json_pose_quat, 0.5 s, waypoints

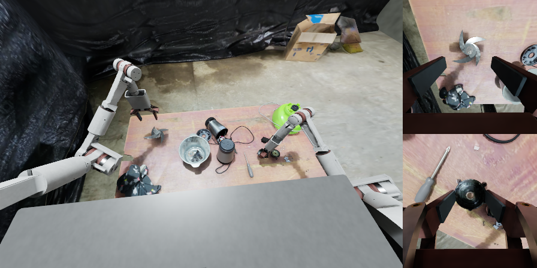R 392 -394 60, -1 0 -100, 65 -76 -1, 54. L 606 241 190, 0 1 -100, -1 -100 -1, 78. Base. Head -6 59. Camera 116 -7 804, 51 -5 -86, -10 -100 0
{"right": {"position": [0.392, -0.394, 0.060], "rotation": [0.003, -0.938, -0.347, 0.007], "gripper": 0.054}, "left": {"position": [0.606, 0.241, 0.190], "rotation": [0.004, -1.000, 0.003, 0.002], "gripper": 0.078}, "base": [0.000, 0.000, 0.000], "head": [-0.098, 1.027]}

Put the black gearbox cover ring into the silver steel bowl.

{"right": {"position": [0.402, -0.328, 0.152], "rotation": [0.003, -0.939, -0.344, 0.003], "gripper": 0.013}, "left": {"position": [0.606, 0.241, 0.191], "rotation": [0.000, -1.000, -0.001, 0.005]}, "head": [-0.097, 1.026]}
